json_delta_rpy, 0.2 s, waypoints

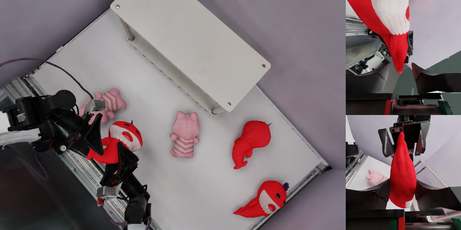R 209 47 284, 8 97 21, 71 -21 67, 61. L 173 73 341, 14 -89 -43, 65 -24 72, 70. Camera 394 -41 1191, 4 5 -100, 75 -66 0

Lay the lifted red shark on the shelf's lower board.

{"right": {"position": {"x": -2.2, "y": 6.3, "z": 3.8}, "rotation": {"roll": 2.3, "pitch": 11.6, "yaw": 4.5}, "grip": 0.23}, "left": {"position": {"x": -16.7, "y": 48.7, "z": 21.7}, "rotation": {"roll": 0.4, "pitch": -0.7, "yaw": -1.7}}}
